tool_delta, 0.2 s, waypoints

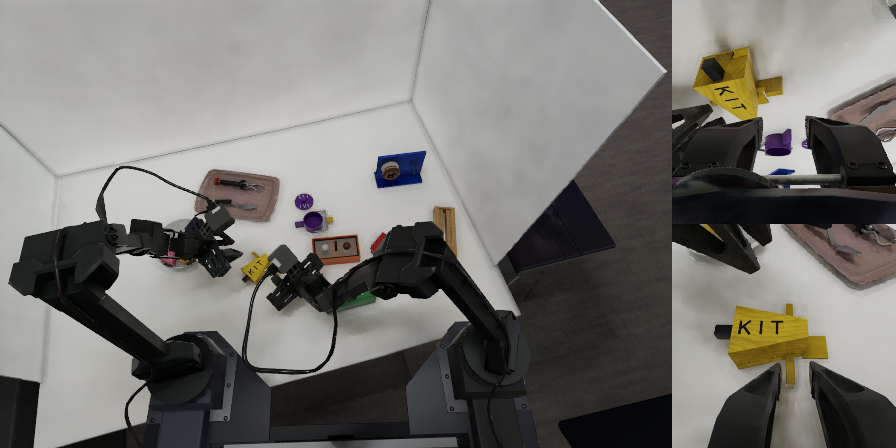R -153 901 350, -62 57 54, 66 0 75, 20. L -257 857 390, 48 82 32, -56 0 83, 34. Camera 942, -1 88 47, 100 1 0

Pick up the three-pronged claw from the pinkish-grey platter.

R502497499500500499501 L489539508508500513501
